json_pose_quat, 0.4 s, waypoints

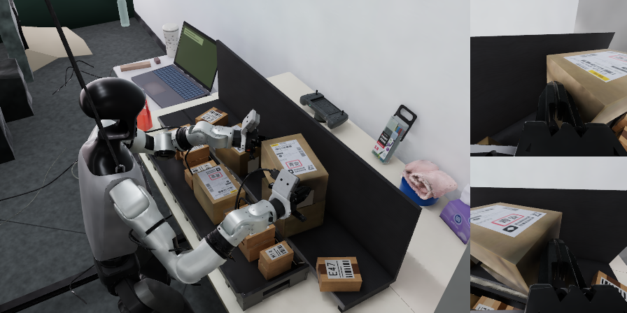R 403 -247 228, 97 23 -10, 23 -97 0, 0. L 440 -56 229, 83 -55 -9, -55 -84 -1, 0. Camera -117 -874 994, 35 69 -64, 89 -46 -1
{"right": {"position": [0.403, -0.247, 0.228], "rotation": [0.079, -0.735, -0.087, -0.667], "gripper": 0.000}, "left": {"position": [0.440, -0.056, 0.229], "rotation": [0.189, 0.705, -0.215, 0.649], "gripper": 0.000}}

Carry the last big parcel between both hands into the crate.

{"right": {"position": [0.403, -0.239, 0.236], "rotation": [0.091, -0.725, -0.097, -0.676]}, "left": {"position": [0.434, -0.066, 0.237], "rotation": [0.206, 0.694, -0.224, 0.652]}}
